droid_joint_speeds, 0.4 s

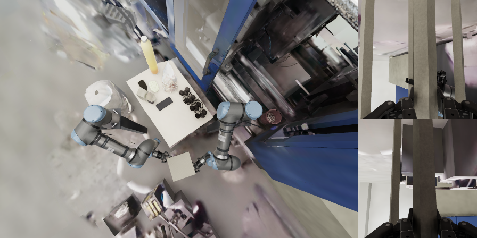R joints 87 -213 -52 -119 -47 16, -514 -154 475, -63 72 -30, -75 -66 0, 34. L joints -215 -216 -56 -103 -104 -5, -376 77 463, -34 -91 -24, 94 -34 -2, 36. Camera -197 -26 2188, 17 0 -99, -2 -100 0

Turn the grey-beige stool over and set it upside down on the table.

[-0.03, 0.16, -0.23, 0.13, 0.01, -0.03, 1.00, 0.03, 0.20, -0.36, 0.14, 0.07, -0.04, 1.00]
